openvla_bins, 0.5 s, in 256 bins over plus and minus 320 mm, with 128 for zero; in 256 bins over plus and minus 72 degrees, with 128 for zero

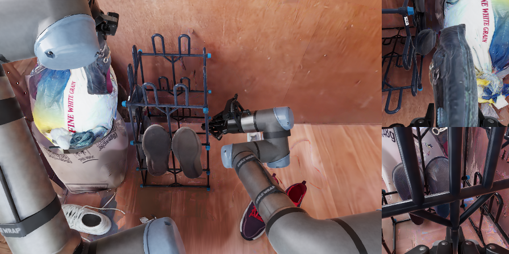R 56 -2 958, -80 9 60, 32 -78 54, 9. L -230 -223 578, -14 4 99, -98 -12 -14, 48. Camera 1065, 0 -56 -83

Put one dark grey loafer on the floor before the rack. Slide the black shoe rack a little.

128 128 128 128 128 128 1 128 128 128 128 128 128 21
